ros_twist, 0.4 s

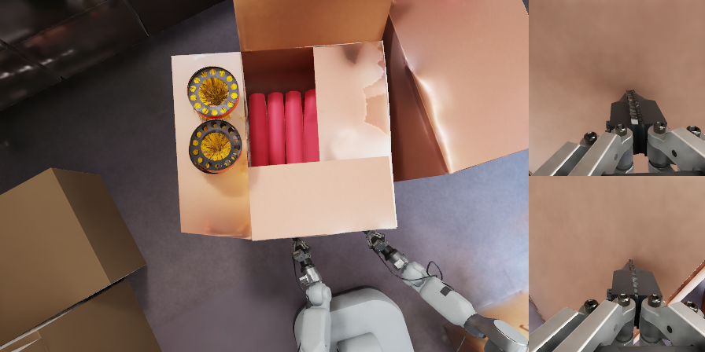R 499 -139 414, 82 43 -37, 54 -78 31, 0. L 552 173 424, 92 10 -38, 25 -89 39, 0. Camera 723 268 1794, 8 -2 -100, -24 -97 0

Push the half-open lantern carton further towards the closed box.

right_twist: {linear: {x: 0.044, y: -0.043, z: 0.029}, angular: {x: -0.02, y: -0.05, z: -0.09}}
right_gripper: {position: 0.000}
left_twist: {linear: {x: 0.030, y: -0.038, z: 0.043}, angular: {x: -0.05, y: -0.08, z: -0.04}}
left_gripper: {position: 0.000}
